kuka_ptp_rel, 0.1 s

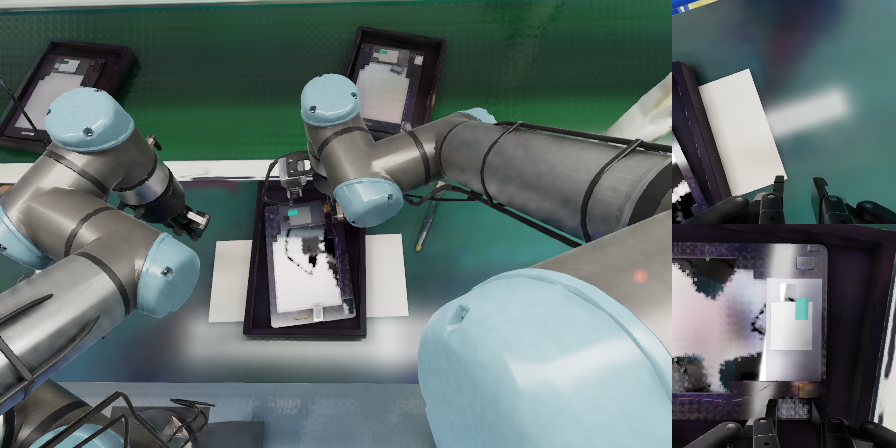R joints 112 -70 115 -135 -90 104, 436 12 38, 0 0 -100, 99 14 0, 32. L joints 62 -102 136 -125 -90 -8, 359 267 108, 0 0 -100, 34 94 0, 26. Camera 74 -14 779, 40 3 -91, 0 -100 -4

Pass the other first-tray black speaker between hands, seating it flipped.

R: PTP_REL {A1 0.02, A2 -0.17, A3 -0.10, A4 0.27, A5 0.00, A6 0.02}
R: GRIP(32.8)
L: PTP_REL {A1 -0.89, A2 -0.27, A3 0.33, A4 -0.05, A5 -0.01, A6 -1.01}
L: GRIP(26.0)
